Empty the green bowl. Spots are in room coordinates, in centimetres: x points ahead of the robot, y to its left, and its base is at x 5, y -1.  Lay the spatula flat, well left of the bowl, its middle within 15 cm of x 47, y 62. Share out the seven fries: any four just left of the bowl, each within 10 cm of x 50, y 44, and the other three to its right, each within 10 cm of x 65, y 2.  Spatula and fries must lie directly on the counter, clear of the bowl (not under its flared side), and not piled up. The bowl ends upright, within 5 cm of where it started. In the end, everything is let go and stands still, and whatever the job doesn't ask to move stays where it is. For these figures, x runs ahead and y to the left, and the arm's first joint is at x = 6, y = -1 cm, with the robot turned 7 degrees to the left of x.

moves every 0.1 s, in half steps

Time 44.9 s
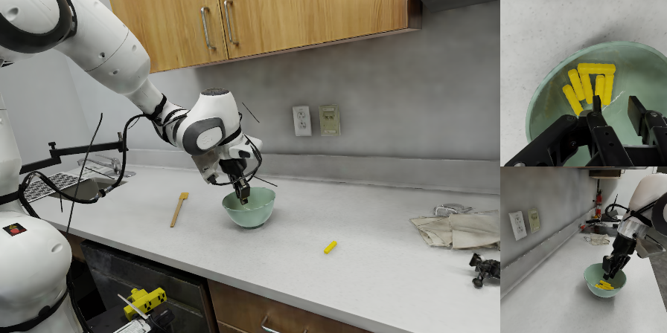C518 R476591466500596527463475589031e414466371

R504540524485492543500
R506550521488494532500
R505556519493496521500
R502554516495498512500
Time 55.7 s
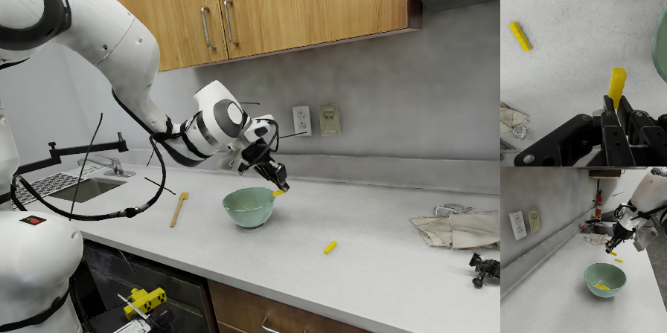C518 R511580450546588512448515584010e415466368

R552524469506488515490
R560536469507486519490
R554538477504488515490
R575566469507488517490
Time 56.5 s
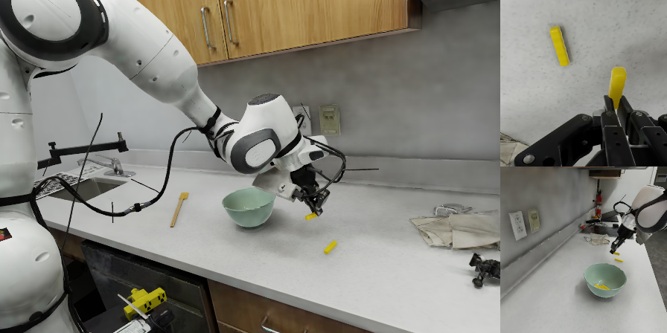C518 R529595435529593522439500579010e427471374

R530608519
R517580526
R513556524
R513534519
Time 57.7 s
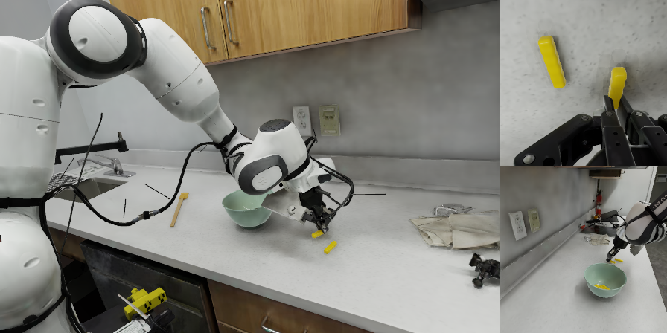C518 R532608438529593523438500579010e436478380

R502504501
hold
R499494498
R498494499
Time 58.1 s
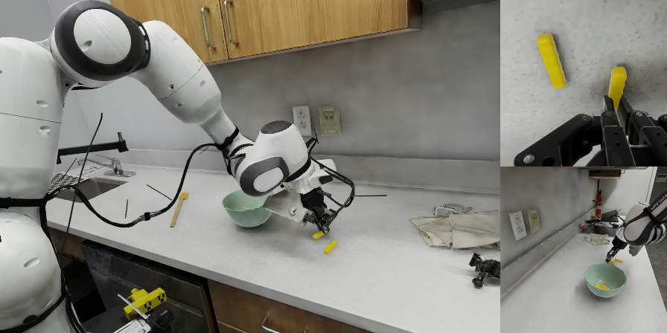C518 R532609438529593523438500579010e437479381

R498496499
R496496499
R495496497
R495496497
R495496497
R495496497
R495496497500500500524
R495496497500500500524
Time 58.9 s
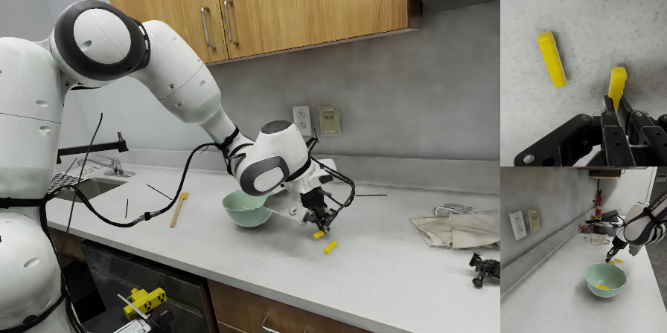C518 R532609438529593523438500579015e436479381

R495498497498500501524
R495498497499500502514
R495500497499500502505
R495502497
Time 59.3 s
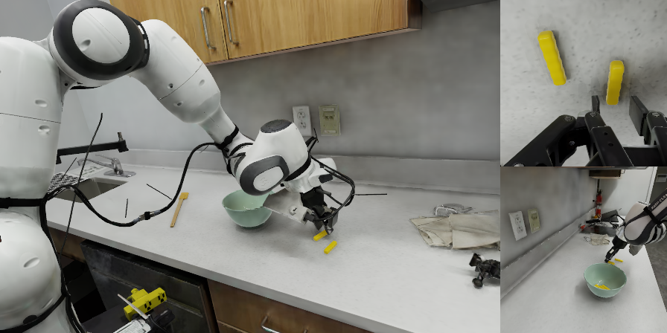C518 R532608438529593523438500579034e436479381

R495502497
R495502497
R498500499
hold
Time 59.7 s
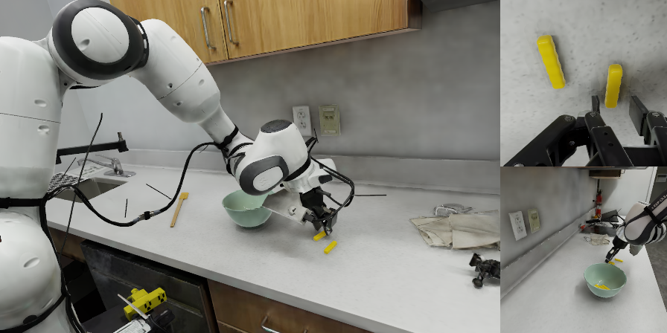C518 R532609438528593523438500579034e436478380

hold
hold
R498466501
R496432499
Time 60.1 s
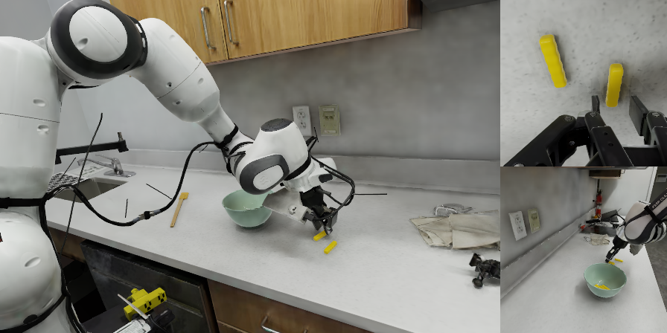C518 R532607438528593522438500578034e435477380

R462396519504500501500
R427374538509498504500
R384384560515498508500
R354402575515496510500
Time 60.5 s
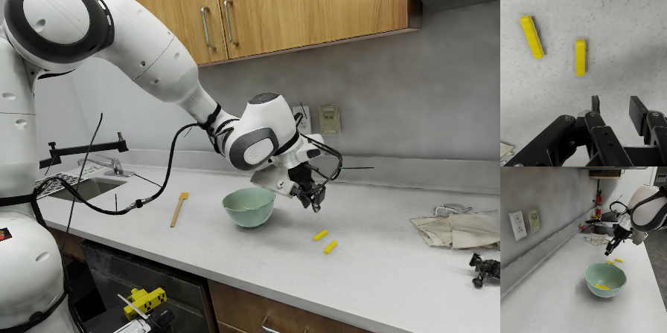C518 R523591444526593527437495577034e425471374

R337428579515496510500
R331448581515496510500
R330472575513498509500
R333486570510498506500
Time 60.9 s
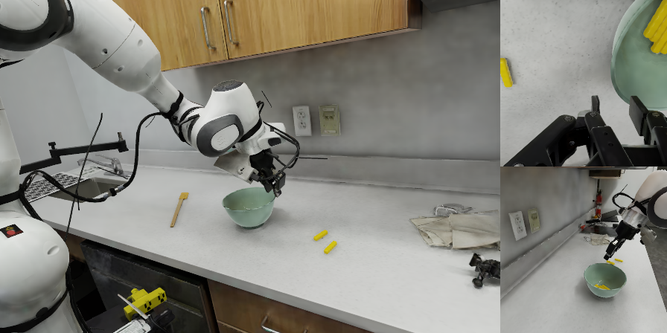C518 R498583457519592534435486574034e415465367

R359496555507500502500
R388502545506502498500
R437500527505504497500
R475498513505504495500
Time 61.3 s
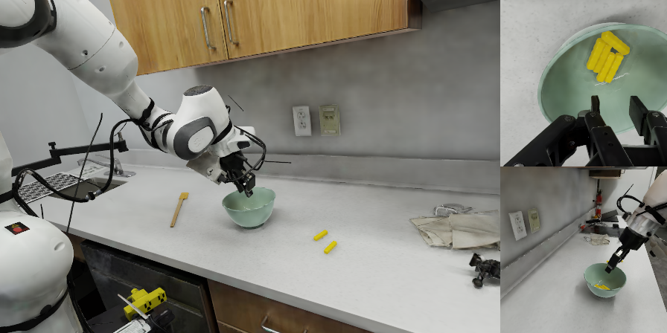C518 R480584463517592535434484574034e410464364

R500496506505504495500
R510494506505504495500
R510494508503502495500
R510494508503502495500
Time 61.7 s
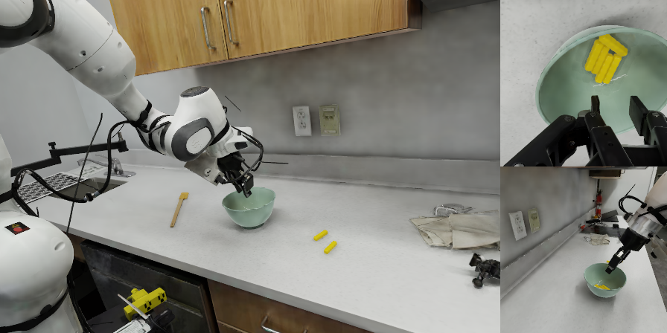C518 R479584463518592535435484574034e410464364

R508494506
R507498504
R505500503
hold
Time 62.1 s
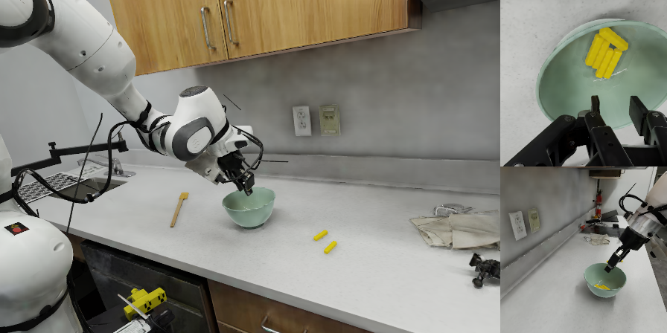C518 R480583464519591536435484574034e410464364

hold
hold
hold
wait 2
R510526514500498506500
